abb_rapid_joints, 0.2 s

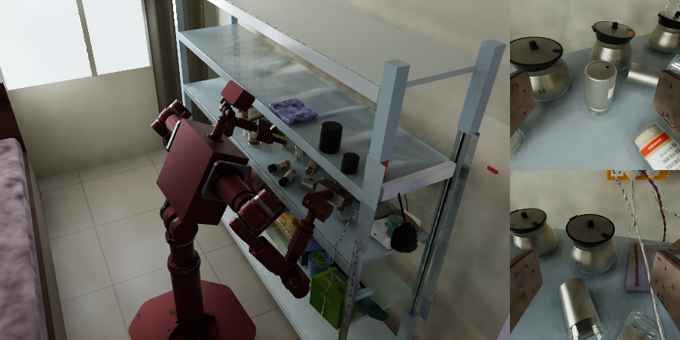R joints 151 -79 -89 -119 25 81 1, 648 -260 132, 90 27 -34, 26 -96 -8, 65. L joints 26 77 -54 -119 -16 72 -22, 650 233 125, 81 -45 -38, -49 -87 1, 70. Base. Camera -416 -1363 1245, 41 72 -56, 87 -49 0
T_ROB_R: MoveAbsJ [151.4,-79.0,-88.7,-119.1,25.4,81.2,0.9], vmax, fine, tool0;
T_ROB_R: g_MoveTo 65.0;
T_ROB_L: MoveAbsJ [25.6,76.8,-54.5,-118.9,-15.5,72.2,-21.6], vmax, fine, tool0;
T_ROB_L: g_MoveTo 70.4;
Set_base [0.0,0.0,0.0];

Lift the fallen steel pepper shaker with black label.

T_ROB_R: MoveAbsJ [149.6,-84.0,-84.2,-118.0,32.3,81.5,4.0], vmax, fine, tool0;
T_ROB_R: g_MoveTo 63.9;
T_ROB_L: MoveAbsJ [23.8,85.4,-48.0,-115.4,-3.3,79.8,-29.0], vmax, fine, tool0;
T_ROB_L: g_MoveTo 68.3;
Set_base [0.0,0.0,0.2];
